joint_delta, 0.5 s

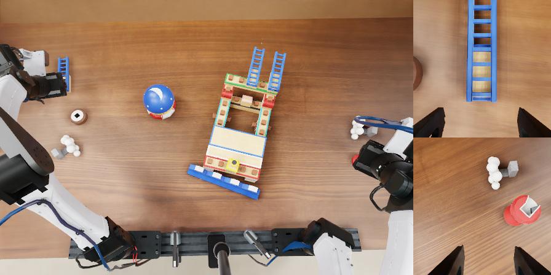R joints -30 49 47 -54 -2 -2, 202 -363 193, 50 -27 -83, -47 -88 0, 41. L joints 30 124 91 -29 10 20, 463 487 65, 49 7 -87, 14 -99 0, 55. Camera 61 29 780, 30 -1 -95, -2 -100 0

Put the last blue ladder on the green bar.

R500500498503499498499 L491555563492502494501
